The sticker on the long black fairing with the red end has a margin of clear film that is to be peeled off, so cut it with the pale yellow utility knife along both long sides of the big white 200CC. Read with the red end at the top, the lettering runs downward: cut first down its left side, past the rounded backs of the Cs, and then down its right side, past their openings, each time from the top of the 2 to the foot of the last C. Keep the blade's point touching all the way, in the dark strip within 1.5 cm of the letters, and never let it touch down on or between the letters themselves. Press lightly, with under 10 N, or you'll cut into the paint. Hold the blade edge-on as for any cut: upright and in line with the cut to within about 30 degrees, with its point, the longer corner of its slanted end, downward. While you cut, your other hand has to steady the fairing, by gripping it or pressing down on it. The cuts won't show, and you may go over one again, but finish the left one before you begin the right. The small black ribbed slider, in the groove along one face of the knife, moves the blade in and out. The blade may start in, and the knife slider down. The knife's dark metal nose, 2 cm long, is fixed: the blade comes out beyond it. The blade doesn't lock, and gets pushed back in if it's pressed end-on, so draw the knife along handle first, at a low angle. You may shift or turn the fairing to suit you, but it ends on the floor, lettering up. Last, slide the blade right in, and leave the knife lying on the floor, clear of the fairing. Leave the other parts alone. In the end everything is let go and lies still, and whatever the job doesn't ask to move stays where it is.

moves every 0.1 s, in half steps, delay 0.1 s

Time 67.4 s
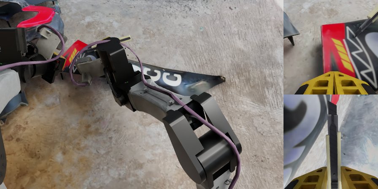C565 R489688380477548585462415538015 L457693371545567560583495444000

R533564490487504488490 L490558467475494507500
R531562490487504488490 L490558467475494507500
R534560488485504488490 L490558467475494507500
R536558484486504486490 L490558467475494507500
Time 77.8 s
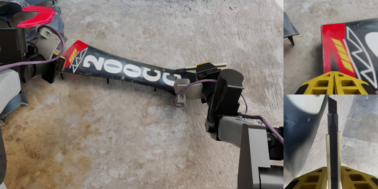C565 R560694366490544589473413541015 L457693371545567560583495444000

R517550474482504498490 L490556467475494507500
R517550474482504498490 L490556467475494505500
R517550474480504498490 L490558467475494505500
R521550474480506498490 L492558467475494507500
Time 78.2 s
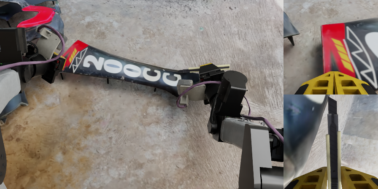C565 R563694365491544589474412541015 L457693371544567560583495444000

R521550474480506498490 L492556467475494507500
R521550474482506498490 L492556467475494505500
R521550474482506498490 L490558467475494505500
R523550473482506500490 L490558467475494507500
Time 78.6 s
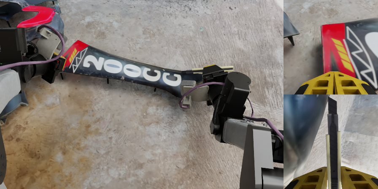C565 R565694364493544589475413541015 L457693371544567560583495444000

R519550474482506500490 L492558467475494507500
R514544480480504498490 L492556469475494505500
R506538485480502498490 L492556467475494505500
R506532487480502498490 L490556467475494507500
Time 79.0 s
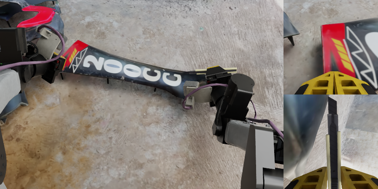C565 R567694363494544589476412542015 L457693371544567560583495444000

R505528491482502498490 L492556467475494505500
R505524495482502498490 L492558467475494505500
R504520498484502498490 L490558467475494507500
R504516500486502498490 L490558467475494507500
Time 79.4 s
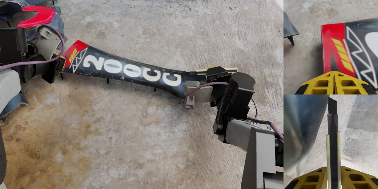C565 R568694363495547588476414545015 L457693371544567560583495444000

R504510498488500499490 L490558467475494507500
R504504498490500499490 L492556467475494505500
R506498499492500499490 L492558467475494505500
R506494501492502499490 L490558467475494507500
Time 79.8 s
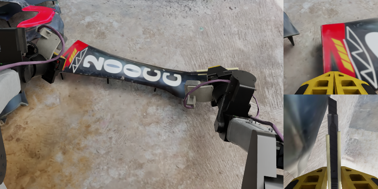C565 R568694362495550587475415547015 L457693371544567560583495444000

R504488502 L492558467475494507500
R501488506 L492556467475494505500
R501492506 L492556467475494505500
R501500506 L490558467475494507500
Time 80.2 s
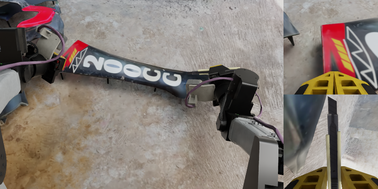C565 R568692362496551586476416548015 L457693371544567560583495444000

R501504506 L490558467475494507500
R501502506 L490558467475494507500
R501500508 L490558467475494505500
R501500506 L492556467475494505500
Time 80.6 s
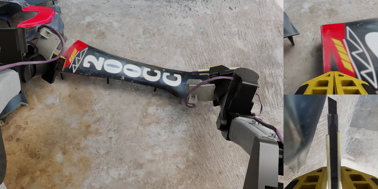C565 R569692362496551586476416549015 L457693371544567560583495444000

R502504504 L492558467475494507500
R500508500 L490556469475494507500
R500508500 L490558467475494505500
R500508500 L492558467475494505500
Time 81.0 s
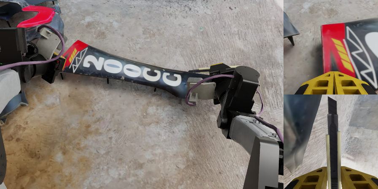C565 R569691363496551586476416549015 L457693371545567560583495444000

R500508500 L492558467475494507500
R500506500 L490558467475494507500
R500504500 L490558467475494505500
L492558467475494505500
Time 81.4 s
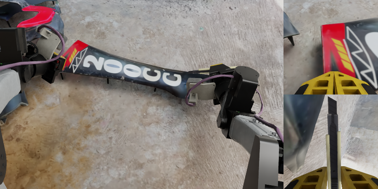C565 R569692363496552585476417550015 L457693371545567560583495444000

L492558467475494507500
L492558467475494507500
R507498495493502505490 L491536471475494505500
R513496489485506510490 L491516475475494505500
R523492478474512517490 L492486479477494505500
R528488469465516522490 L494458483479494506500
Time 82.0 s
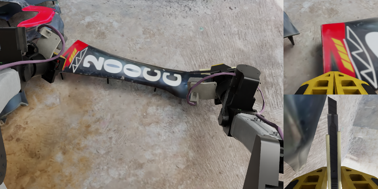C565 R571692363497556583477419554015 L457693370544569558583494444000

R518488468471512521490 L496458485483496504500
R515496459467514522490 L496428496492496503500
R512508449461514526490 L497400506
R509508457467512524490 L497402512
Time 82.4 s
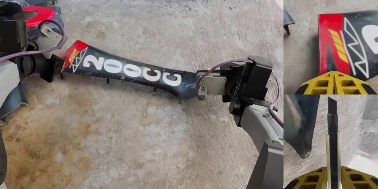C565 R576690360499568573489427568015 L457690368542576549584489447000

R510512451467516526490 L488390503506492503514
R509524443463518528490 L479384489502488504513
R508532434458520531490 L465378474499480506539
R508534434458522531490 L452370466501474506529
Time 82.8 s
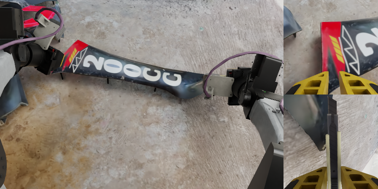C565 R580691354498578562501438578015 L456681368539578548585490448025

R501536444464518528490 L456394463500476504516
R495540439464518528490 L451404456497474506528
R493536437464518530490 L447410452495472505528
R494526445469516527490 L455418452497474506515
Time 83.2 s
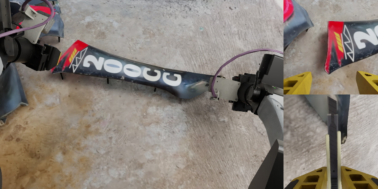C565 R582695348495586551513450585015 L451672363533581549589490456061

R495522443467518526490 L452408448499472506525
R491522439464520528490 L452404442499470506525
R489520440469518527490 L458412447501472506514
R487520436466520528490 L457412441501472506500
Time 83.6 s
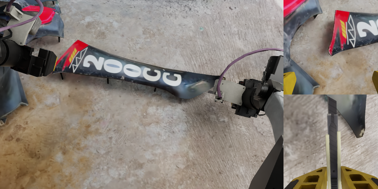C565 R583697342492591540524463590015 L445665355525585547594491466092

R486518432464522530490 L458414433499470508500
R485514440466520528490 L461420441499472506500
R483512436464522530490 L471432458504480504500
R480510429462524532490 L483446476506486503500
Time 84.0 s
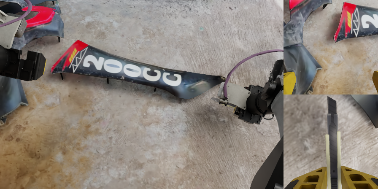C565 R585699335486595528536478591015 L440658347517587546597493477093

R478516431462522530490 L487458486506490503500
R475524435466520528490 L491458491508492503500
R474536449475514523490 L491456495512492501500
R476540463482510518490 L490454497512492501500
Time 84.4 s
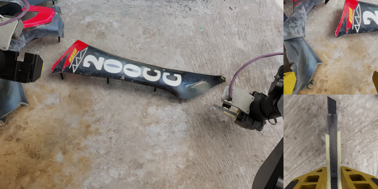C565 R585701329480596518545493589015 L439658345516588544597493479093

R475542469486508514490 L492458497512494501500
R479532475488506513490 L494468499510496501500
R480528480493504511490 L498486500
R482526482493504511490
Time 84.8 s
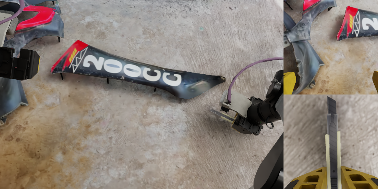C565 R584705328479597515546497588015 L438652345514586550598495481093

R480528480493504511490 L498506502
R480530480493504511490 L500506502
R480528480493504511490 L500506502
R480528480493504511490 L500506502
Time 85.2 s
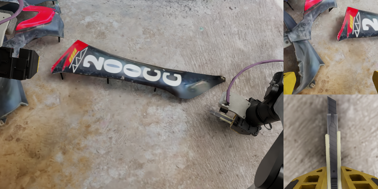C565 R584709328479597515546497588015 L438652345514586550598495481093

R480522480493504511490 L500506502
R480518478493504511490 L500506502
R480512478493504511490 L500506502
R480510478493504511490 L500506502
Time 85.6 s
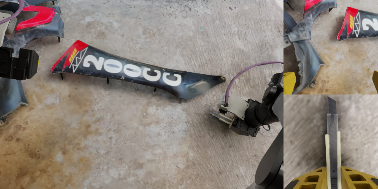C565 R585710328479597515546496588015 L438652345514586550598495481093

R478510477493504511490 L500504502
R479510475493504511490 L500504502
R482508480493504509490 L500504502
R487504486495502507490 L500504502
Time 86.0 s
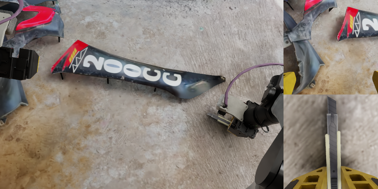C565 R583711327477596514547499588015 L438652345514586550598495481093

R493500491 L502504502
R495500493
R497500494
R498500496
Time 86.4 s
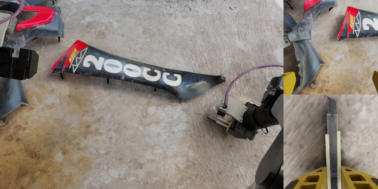C565 R582711326474596513548501588015 L438652345514586549598494481093

hold
hold
hold
hold
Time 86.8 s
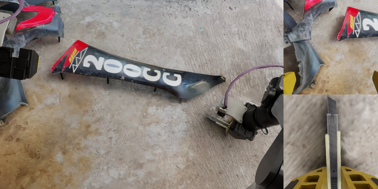C565 R582711325474596512548502588015 L438652345514586550598494481093

R502502502
hold
R502502502500500498514
R502502502500500498512
R502502502500500498510
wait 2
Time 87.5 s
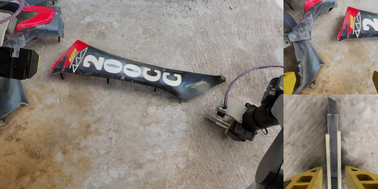C565 R582711325474596512548502588027 L438652345514586550598494481093

hold
R504486500
R506472499500500496500
R517464492497500490500
R530458487494500483500
R527462491496500483500
R521470492497500488500
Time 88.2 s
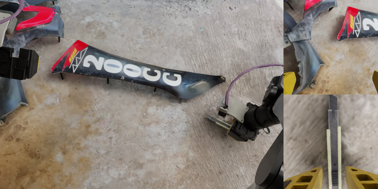C565 R583709324477597510548503588027 L438652345514586550598494481093

R511478493499498494500
R506480497
R508480499
R508480503505498495500
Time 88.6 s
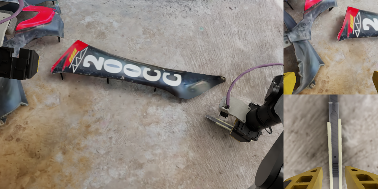C565 R584709323478597508549504587027 L438652345514586550598494481093

R506482503505498495500
R504486502
R502494500
hold
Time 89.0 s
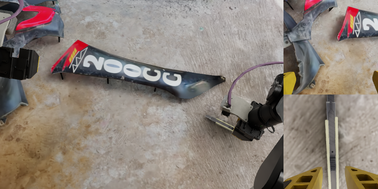C565 R585706324481598510548501587027 L438652345514586550598494481093

hold
hold
R498504500500502502479
R498508502500502502479
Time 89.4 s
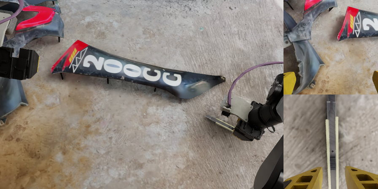C565 R585706323481598509548501588016 L438652345514586550598494481093

R498516502500502502491
R496520502
R496522502
R496528500
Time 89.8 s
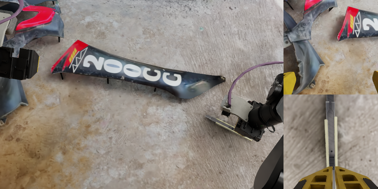C565 R586706324481598510548500588003 L438652345514586550598494481093

R494530497
R492532497
R490532497
R492530497
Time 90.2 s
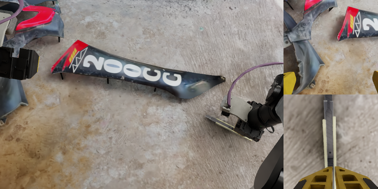C565 R586707324482598511548499588003 L438652345514586550598494481093

R492530497
R492530497
R497532494
R503532488
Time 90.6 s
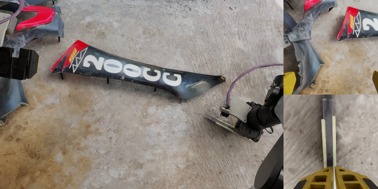C565 R586709324482598511548499588003 L438652345514586550598494481093

R510532487
R512532485
R512530485
R508530487
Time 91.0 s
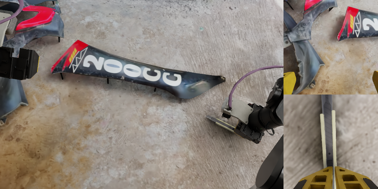C565 R587710324481598511549499587003 L438652345514586550598494481093

R510530485
R512532485
R514532484
R512532485494500499500
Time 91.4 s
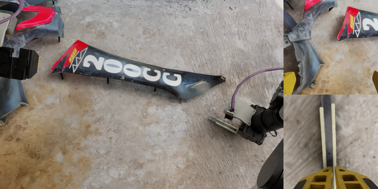C565 R589710323480597512549499587003 L438652345514586550598494481093

R508532487494500499500
R503532488494500499500
R503532488494500499500
R503532488494500499500
R503532490492500499500
R500500500500500500500
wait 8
R500504500
R500506500
R500508500
R502510496
R507510493
R507512493
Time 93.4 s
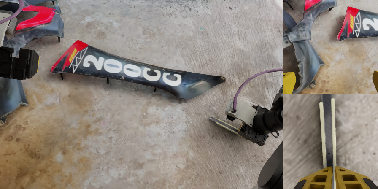C565 R590710322480597512548499587003 L438652345514586550598494481093

R509514489
R510514487
R507516489
R508518487
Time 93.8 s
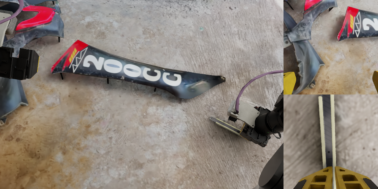C565 R591710322480597513549498587003 L438652345514586550598494481093

R508518487
R508518487
R506520487
R503520488
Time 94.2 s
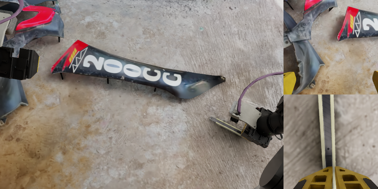C565 R592710321480597514549497587003 L438652345514586550598494481093

R499520492
R499520492
R499520492
R497522492
R497522492
R500500500500500500500
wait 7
R502478498
R504456496
R500434500500500500529
R496418504502500500529
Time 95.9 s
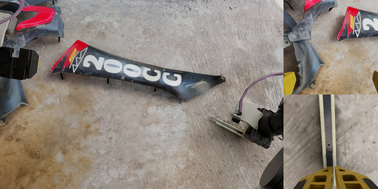C565 R593708321480597513549498587009 L438652345514586550598494481093

R485402504500500500540
R476394501498500504540
R470386500496500504540
R464382500495502505532
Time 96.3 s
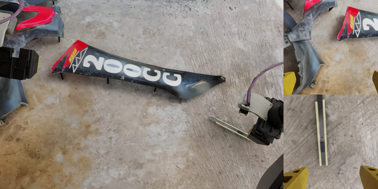C565 R594694323483597516548494588069 L438652345514586550598494481093

R469418492493504507518
R474456485493504507507
R478486481491504507500
R482492486495504505500
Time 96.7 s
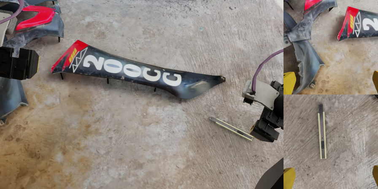C565 R592682324482597516547494588093 L438652345514586550598494481093

R485492492498504504500
R487492494
R488492497
R492494499
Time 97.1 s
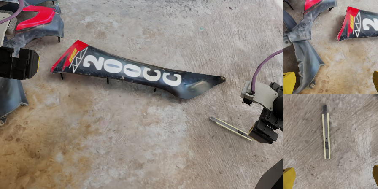C565 R590682323481597514549497587093 L438652345514586550598494481093

R496498500
hold
hold
hold
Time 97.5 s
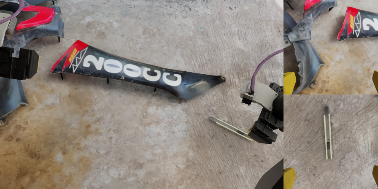C565 R590681323481597514549497587093 L438652345514586550598494481093

hold
hold
hold
hold
